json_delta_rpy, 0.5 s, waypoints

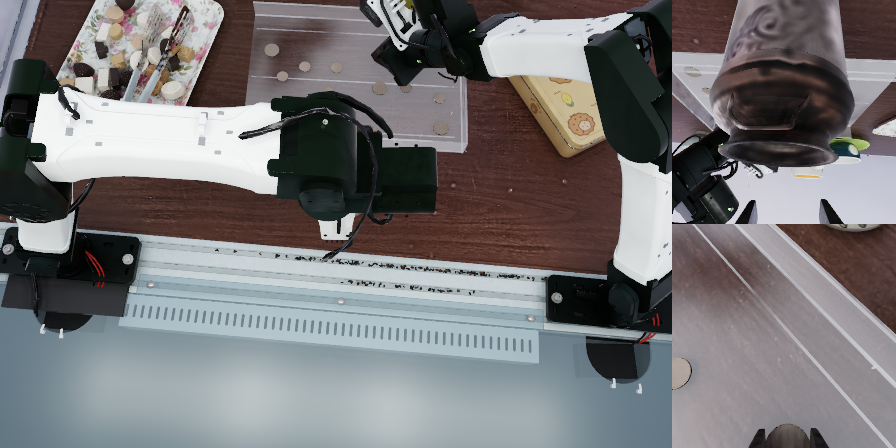R 388 -35 17, 40 54 -74, 80 -60 0, 23. L 134 18 191, 64 -2 -77, -5 100 -7, 34. Camera -166 5 817, 30 1 -95, 9 -100 2

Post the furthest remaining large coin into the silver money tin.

{"right": {"position": {"x": -67.8, "y": -66.0, "z": 111.6}, "rotation": {"roll": -6.5, "pitch": -4.1, "yaw": 3.8}, "grip": 0.20}, "left": {"position": {"x": 49.4, "y": 82.2, "z": 18.0}, "rotation": {"roll": -29.9, "pitch": 19.9, "yaw": 35.6}, "grip": 0.37}}
